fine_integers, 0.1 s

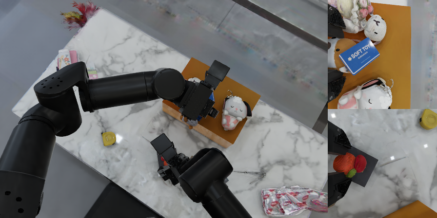R 286 99 74, 10 27 -96, 94 -34 0, 29. L 496 117 177, 30 1 -96, 2 -100 0, 52. Camera 185 57 1122, 24 16 -96, 55 -83 0
28634,9858,7444,-24136,-17018,-3566,2898,49585,11724,17664,-31020,-246,-4687,5188

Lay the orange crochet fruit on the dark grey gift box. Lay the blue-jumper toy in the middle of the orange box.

29476,10627,7257,-24920,-15871,-3753,0,52421,10529,17326,-30927,-779,-4812,1153
